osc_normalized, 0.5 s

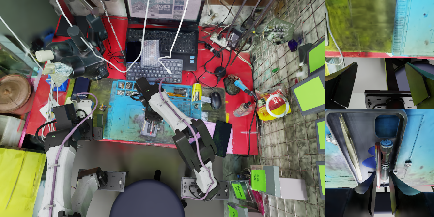R 276 17 23, -2 -2 -100, -8 -100 2, 21. L 202 280 83, 42 1 -91, 1 -100 0, 86. Camera 79 -26 885, 29 1 -96, 7 -100 1

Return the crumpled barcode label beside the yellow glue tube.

[-0.202, -0.247, 0.241, -0.006, -0.233, 0.063, -0.27, 0.000, 0.000, 0.000, 0.000, 0.000, 0.000, -0.99]
